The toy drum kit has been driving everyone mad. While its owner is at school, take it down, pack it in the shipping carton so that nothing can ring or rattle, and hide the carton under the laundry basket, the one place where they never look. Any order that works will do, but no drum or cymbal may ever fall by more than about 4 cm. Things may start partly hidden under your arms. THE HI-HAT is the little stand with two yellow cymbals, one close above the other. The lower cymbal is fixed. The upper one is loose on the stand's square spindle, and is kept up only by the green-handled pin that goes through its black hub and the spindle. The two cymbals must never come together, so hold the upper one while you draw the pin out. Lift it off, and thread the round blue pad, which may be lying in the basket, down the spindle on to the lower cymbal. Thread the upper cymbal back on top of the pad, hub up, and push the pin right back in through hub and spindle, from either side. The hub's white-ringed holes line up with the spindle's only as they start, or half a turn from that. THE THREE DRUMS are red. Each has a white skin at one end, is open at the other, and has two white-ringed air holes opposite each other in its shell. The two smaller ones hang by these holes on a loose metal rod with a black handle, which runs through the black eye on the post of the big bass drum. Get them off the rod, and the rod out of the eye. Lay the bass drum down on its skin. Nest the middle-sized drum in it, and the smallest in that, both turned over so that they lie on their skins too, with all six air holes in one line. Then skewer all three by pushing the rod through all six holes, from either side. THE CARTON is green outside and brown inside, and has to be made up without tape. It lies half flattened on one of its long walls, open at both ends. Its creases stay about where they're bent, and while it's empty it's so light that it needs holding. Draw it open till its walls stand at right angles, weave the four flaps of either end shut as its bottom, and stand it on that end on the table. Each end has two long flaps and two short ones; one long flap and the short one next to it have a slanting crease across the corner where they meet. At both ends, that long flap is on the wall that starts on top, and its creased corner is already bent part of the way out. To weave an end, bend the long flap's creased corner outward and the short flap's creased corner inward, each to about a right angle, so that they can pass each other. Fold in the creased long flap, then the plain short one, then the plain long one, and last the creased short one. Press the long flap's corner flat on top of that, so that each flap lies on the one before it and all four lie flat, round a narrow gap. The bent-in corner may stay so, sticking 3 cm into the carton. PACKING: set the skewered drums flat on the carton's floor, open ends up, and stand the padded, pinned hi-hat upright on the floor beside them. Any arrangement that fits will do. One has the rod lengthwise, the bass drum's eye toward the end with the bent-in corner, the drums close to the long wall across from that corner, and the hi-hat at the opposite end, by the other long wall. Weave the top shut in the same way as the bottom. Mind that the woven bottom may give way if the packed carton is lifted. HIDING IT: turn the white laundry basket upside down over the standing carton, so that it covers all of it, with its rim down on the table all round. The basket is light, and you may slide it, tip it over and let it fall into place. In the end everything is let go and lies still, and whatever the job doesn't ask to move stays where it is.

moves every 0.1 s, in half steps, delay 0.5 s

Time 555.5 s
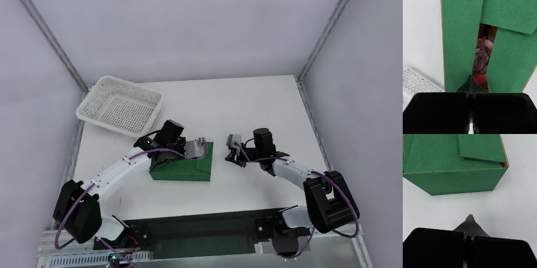C562 R525727340415548523526500596000 L480715341540585534511533406000

L500504502
L500504502
L500504502
L500504502
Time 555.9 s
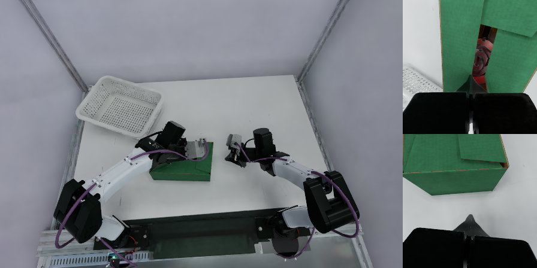C562 R526727340415548523526500596000 L480716341539585535513533406000

L500504502
L500504502
hold
hold
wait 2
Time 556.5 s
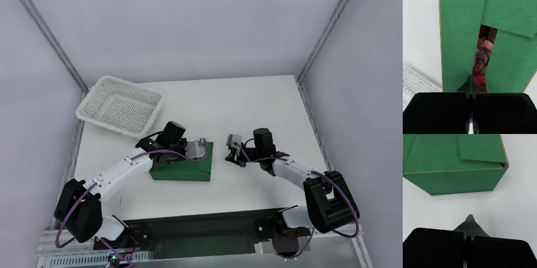C562 R526727340415548523526500596000 L480716341539585535513533406000

hold
hold
L498478502
L498460502502500500500
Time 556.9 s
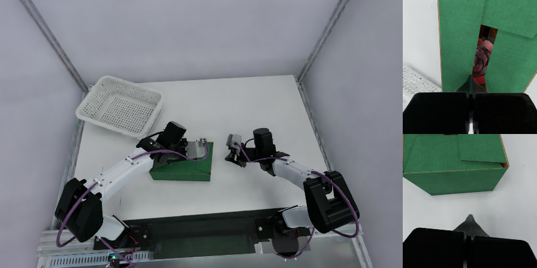C562 R526727340415548523526500596000 L480717341538586535513533406000

L490424501
L482390503506500498500
L450386504506500496500
L418396502
L392428494
L390452492
L425468484500510498500
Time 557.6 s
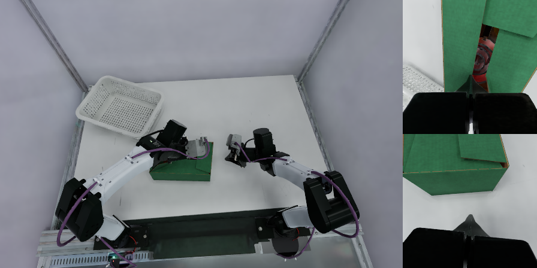C562 R526727340415548523526500596000 L480713342537586535513532406000

L441494481500514498500
L450518476498514498500
L464534477498514498500
L479532484502510496500
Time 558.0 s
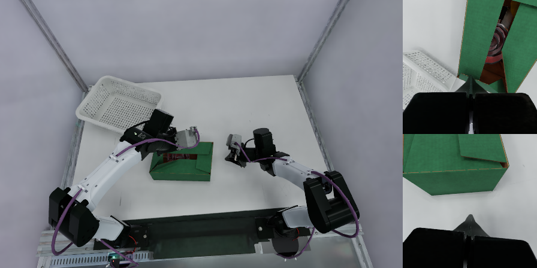C562 R525727340415548523526500596000 L469702345535585539518534408000

L504512494507512492500
L516498497509510491500
L526488500511510491500
L534492499509508493500
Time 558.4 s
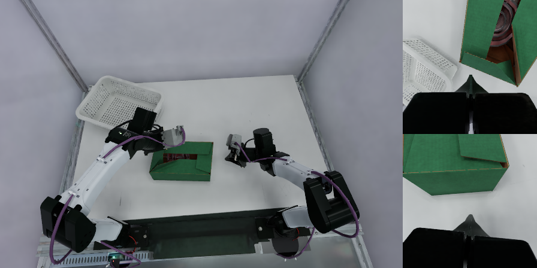C562 R525727340415548523526500596000 L459704344535586537517533407000

L541498493507508492500
L541504493504506494500
L531512494502502494500
L524518496
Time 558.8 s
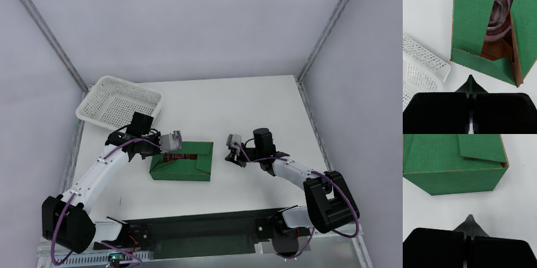C562 R525727340415548523526500596000 L456709343534587535516532407000

L516524497
L514524495
L510520497
L508516495
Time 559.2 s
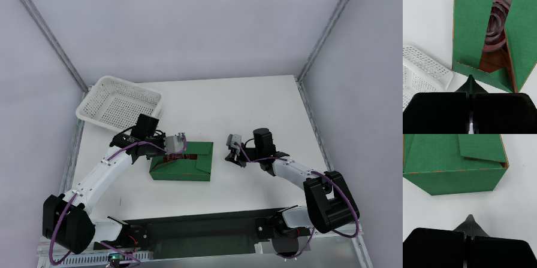C562 R525727340415548523526500596000 L462709343537585536513534407000

L507516492
L505520490498500500500
L505520488
L503520488
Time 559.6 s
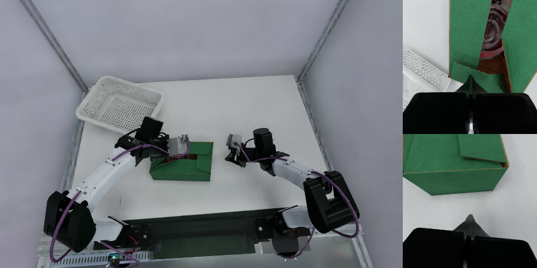C562 R525727340415548523526500596000 L464713343538585537513534407000

L503518488
L501514488
L501510488
L501510488
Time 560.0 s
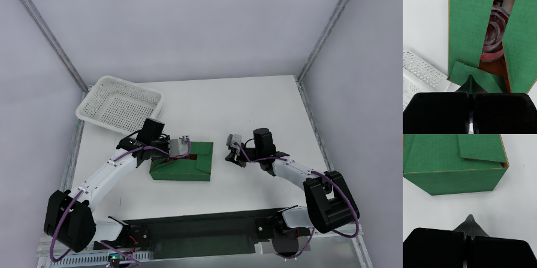C562 R525727340415548523526500596000 L465714344537585538514535407000

L501508488
L501508488
L501510488
L501508488
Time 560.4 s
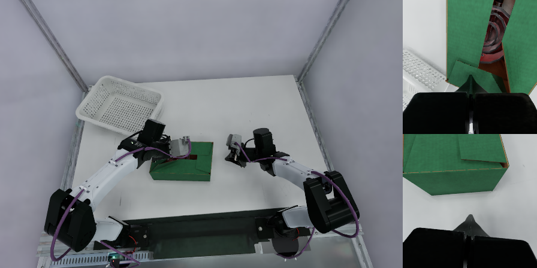C562 R525727340415548523526500596000 L465716344537585538514535408000

L501510488
L501510488
L501508488
L501508488
L501508488
L501508488
L501508488
L501508488
L501508488
L501506488
L501506488
L503484488
L507462490
L508426471498504498500
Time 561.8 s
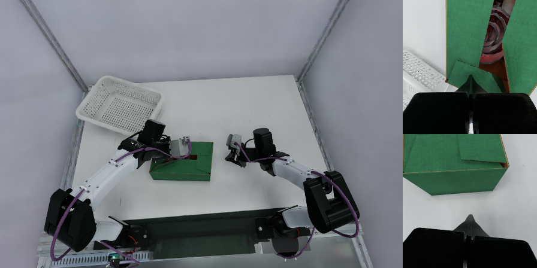C562 R525727340415548523526500596000 L465716344537585538514535408000

L508392452
L505388436
L500394422506500494500
L493416413506496496500
L487450411
L485476411500494502500
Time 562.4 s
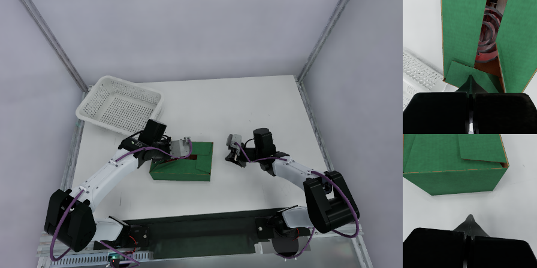C562 R525727340415548523526500596000 L466714341537586535513532406000

L480496414500492502500
L481528434500492504500
L481552454502492502500
L485544481502492502500
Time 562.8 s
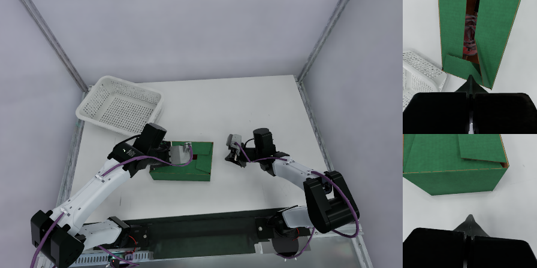C562 R525727340415548523526500596000 L468702330540584535511534407000

L496526504506492498500
L506500521513494493500
L508490529515496491500
L504488532513496493500
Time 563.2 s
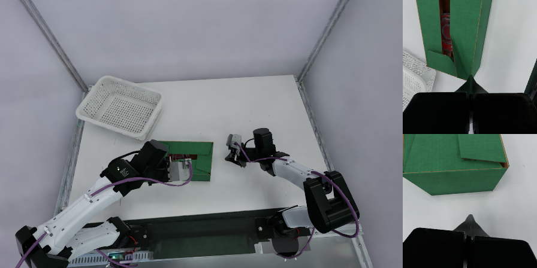C562 R525727340415548523526500596000 L468704316540585533510532406000

L500478548513496493500
L495476562515498493500
L493476572514498495500
L496472574515504493500
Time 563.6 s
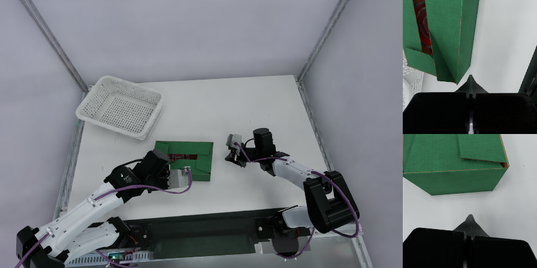C562 R525727340415548523526500596000 L465711313536587532511530405000

L502466572517506493500
L506460573517508491500
L509458569517508489500
L507462565517508489500
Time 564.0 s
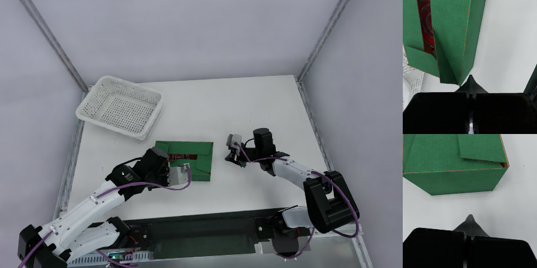C562 R525727340415548523526500596000 L464713317535587534514531406000

L506472557515508491500
L506478553515508493500
L506484547512506495500
L507488541510504495500
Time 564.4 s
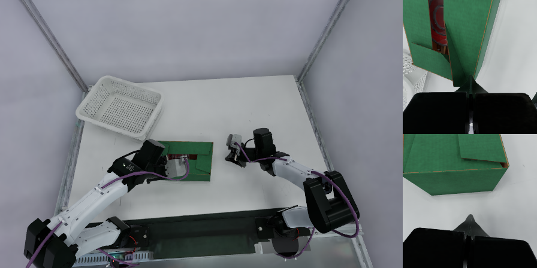C562 R525727340415548523526500596000 L462715323534588534515531406000

L505488535510504497500
L504492528508504497500
L502498522506504498500
L501504518
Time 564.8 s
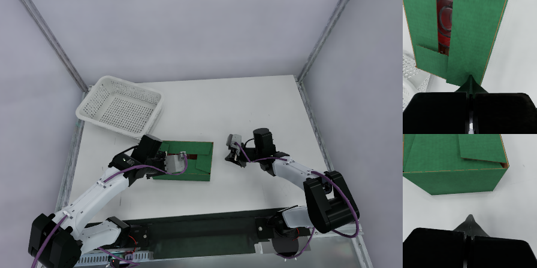C562 R525727340415548523526500596000 L461716327536587533514530406000

L499508516502502500500
L497512514
L497512512
L495512510
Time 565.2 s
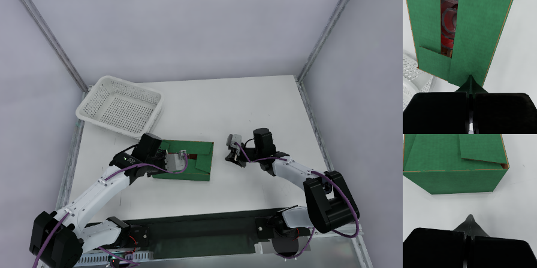C562 R525727340415548523526500596000 L462716329537586534514531406000

L495512508
L493512508
L493512508
L493512508
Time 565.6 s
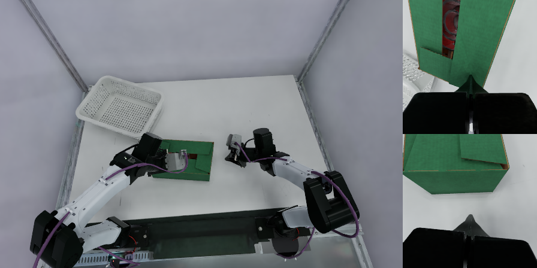C562 R525727340415548523526500596000 L463716330537586535514532406000

L493512508
L493512508
R517498489500502500500 L493498508500504500500
R534494479 L496486506502506500500
R537494463498516500500 L495472516504508498500
R534496448498528498500 L496458524506508498500
R515504441494540498500 L497460536504508498500
R502508454492552495500 L498462546506506498500
R495508465492562495500 L501470540506506498500
R498510476492570495500 L500474528506504498500
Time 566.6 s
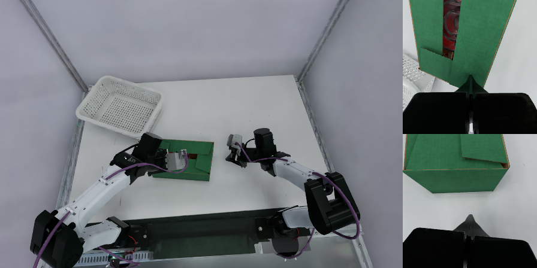C562 R527726339415547524527500596000 L463716330538586535513532406000

R505510484494578496500 L499484518506504498500
R509510489494582496500 L497494516506504498500
R515512491494584496500 L495506512504504498500
R521516492494586496500 L493518510502502500500
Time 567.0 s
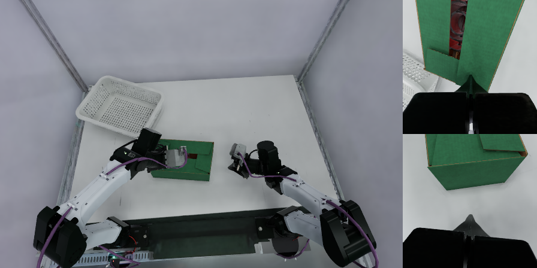C562 R527725328419549533538501592000 L462715333538586533512531406000

R527518492494590494500 L491528507
R527514492496590494500 L492532503500502502500
R522502496500590494500 L490530501
R520492498504590496500 L488534495494502504500
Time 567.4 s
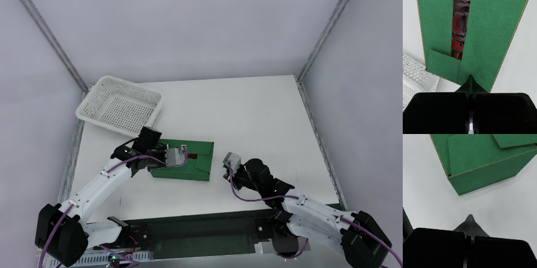C562 R522725320429552548557502582000 L463715334538586533511531406000

R524488504508580499500 L485532491492502505500
R529486508510570501500 L483530487490502505500
R535486519512554501500 L483516487490502503500
R534486523514538501500 L483500489492502499500
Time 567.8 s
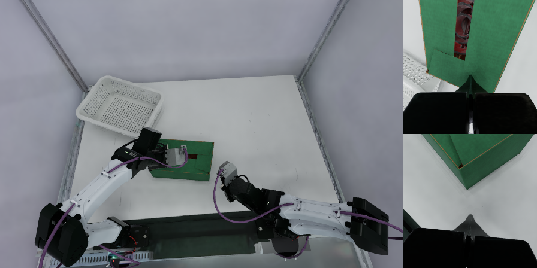C562 R520728312448559562577502563000 L463716335539585536512534407000

R530486524514526499500 L481478490492502495500
R522486522514518499500 L479454492497504490500
R518486521514514499500 L455444485498504480500
R514484521514512499500 L437434479500504468500
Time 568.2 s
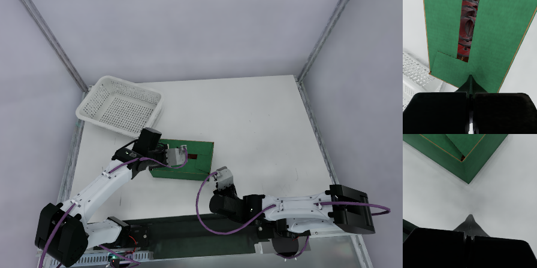C562 R518729308469562572592501539000 L464716336540584537512535407000

R514484521514510499500 L426442474503506458500
R515484519514510497500 L428462468506510452500
R515486519514510497500 L455484462503516458500
R515484519514510497500 L467512459501520458500
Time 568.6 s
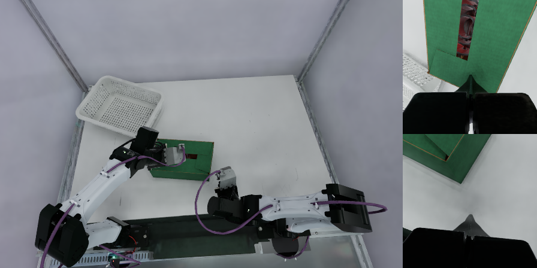C562 R521729308475562574595502530000 L462716335543584535514532406000

R513484519514510497500 L475522464505522456500
R513486519514510497500 L486540473507518460500
R513484519514510497500 L497552482507516466500
R512484521514508497500 L519548491510516475500
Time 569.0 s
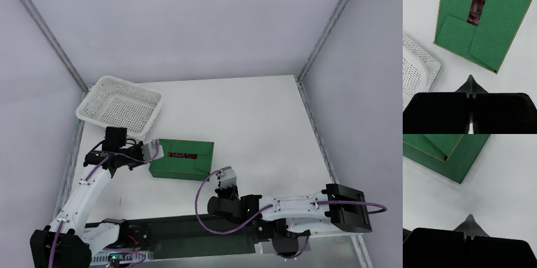C562 R521729309476562575595502530000 L447710334553576538526529408000

R512484521514508499500 L520538504516514479500
R512484521514508499500 L519514515519508483500
R512484521514510499500 L521496520519506487500
R512484521514510499500 L535482519519504489500
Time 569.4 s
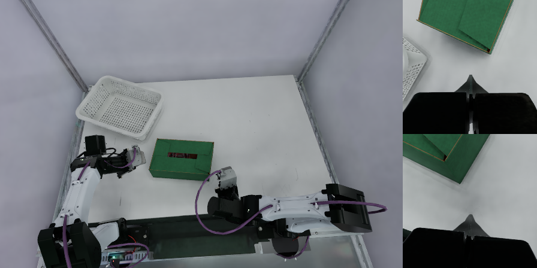C562 R521729309476562575596502529000 L440718329566567535529520406000

R512484521514508499500 L549476516515504491500
R512484521514508499500 L562474509511502491500
R512484521514508499500 L559472513511500493500
R512484521514510499500 L549474516508496495500
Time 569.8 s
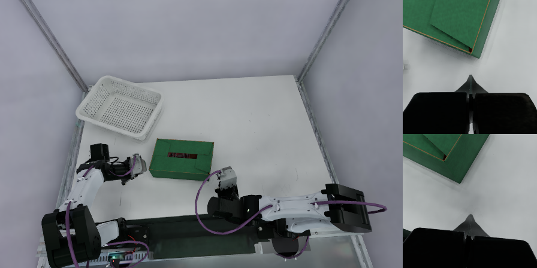C562 R521729308476562575596502529000 L442728326572562530526517405000

R512484521514508499500 L545478515508494495500
R512484521514508499500 L543478517508494495500
R512484521514508499500 L539478517508496497500
R512484521514508499500 L529474520508496497500
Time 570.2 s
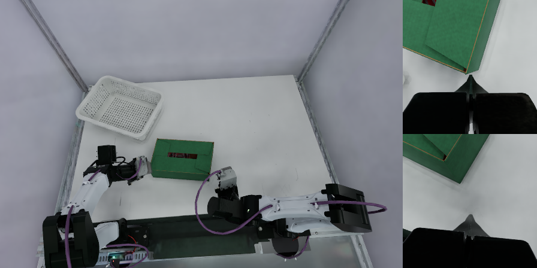C562 R521729308476562575596502529000 L449728326574560530523520405000

R512484521514510499500 L525474520510496497500
R511484519512508499500 L521476520510496495500
R509486515510506499500 L523476518510498495500
R507488513508506499500 L523476518510500495500
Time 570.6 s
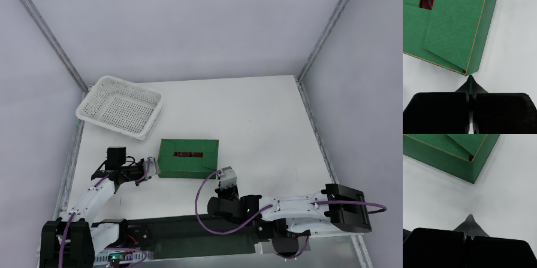C562 R521729308476562575596502529000 L456728325574560530523520405000

R507490511508504499500 L519474517510500497500
R505490510508504499500 L519476515512500497500
R505490510508504499500 L521476516512500497500
R507490511506504498500 L519476515510500497500
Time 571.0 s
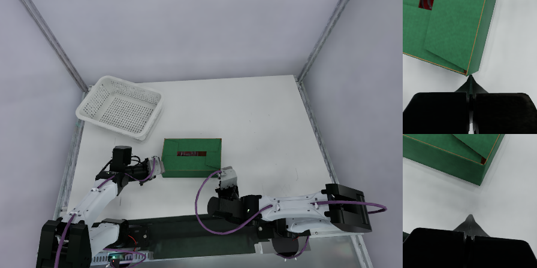C562 R521729309477560576596501528000 L460728326574560531525519405000

R507490511506504498500 L513476515510500495500
R505490510506504498500 L509476517510500495500
R505490508506504500500 L507476517510500495500
R505490508506504498500 L507476515510502495500
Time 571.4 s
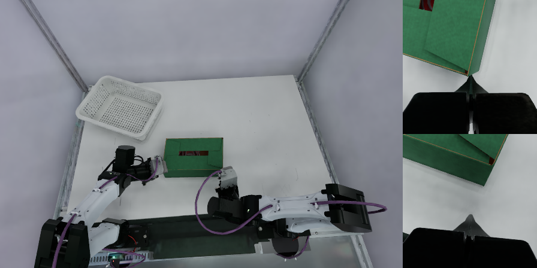C562 R521729310478560577596500528000 L462728326574560531525519405000

R505490508506504498500 L507476515510502497500
R505490508506504500500 L507476515510502497500
R505490508506504500500 L507476513510502497500
R505490508506504500500 L505476514510502497500
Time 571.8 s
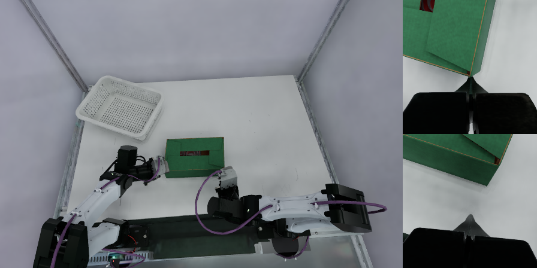C562 R521729310478560577596500528000 L463728326573560532526519405000

R505490508506504498500 L505476514510502497500
R505490508506504498500 L507476515510502497500
R505492508506504498500 L507476515510502497500
R505492508506504500500 L505476514510502497500
R505492508506504500500 L505476514512502497500
R506492506 L507476515510502497500
R504492506 L507476515510502497500
R504494506 L505476514510502497500
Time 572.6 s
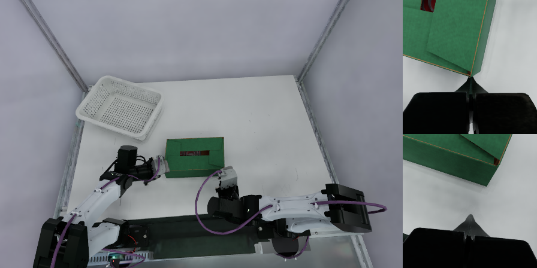C562 R522728310478559577596500527000 L463728326573560532526519405000

R506494506 L505476514510502497500
R506494506 L507476515510502497500
R506494506 L507476515510502497500
R506494506 L507476513510502497500
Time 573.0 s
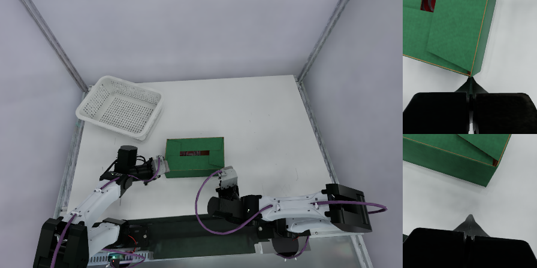C562 R522728310478559578596500527000 L463728326573560532526519405000

R506494506 L505476514512502497500
R504496506 L505476514510502495500
R504498504 L507476513510502495500
L507476513510502495500
L505476512510502497500
L507476515510502497500
L501478508508502497500
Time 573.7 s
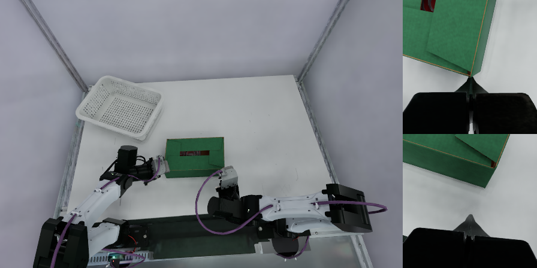C562 R522728311479558579596500526000 L463728326573560532526519405000

L498478504504500498500
R498500504 L486466499
R495502510 L474452496500500500500
R488500529 L464426501500498500500
R476500546 L459400509502498500500
R471502560 L463390515500492502500
R463502561496492500500 L467396512494486504500
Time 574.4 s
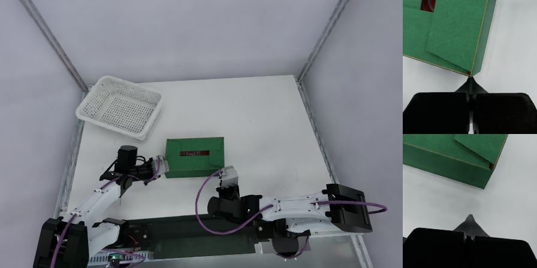C562 R522727311479557579597500526000 L463728326573560532526518405000

R462498553496488504500 L469408512483476507500
R464494547498486506500 L465418515477466512500
R469494540498486506500 L460426521475458514500
R475496538498486504500 L458434523473452516500
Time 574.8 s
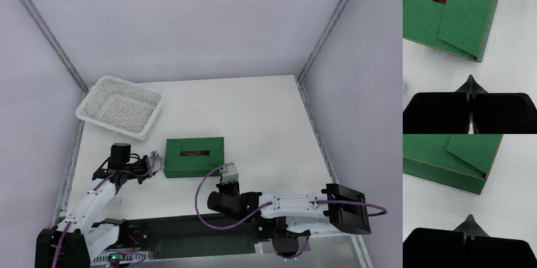C562 R523727316483556581598498522000 L458721326571563533530516406000

R479500541498486504500 L456446523477448514514
R481496545498488506500 L456452525485446511506
R480496547500488506500 L458464527497444508507
R481496545500488506500 L457470533506444504500
